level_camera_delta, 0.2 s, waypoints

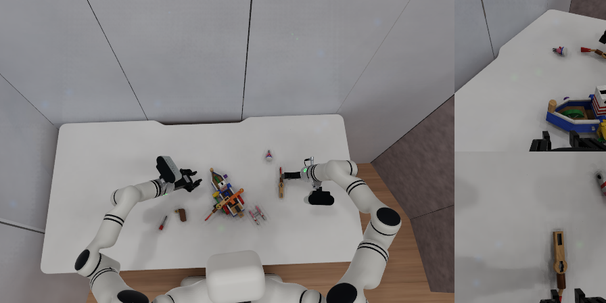R 228 1294 368, -37 91 20, -93 -37 -5, 24. L -117 1265 358, 59 71 39, 55 0 -83, 30. Camera 1350, 0 94 34, 100 0 0

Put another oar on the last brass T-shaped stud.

R490520497500500500501 L500500500
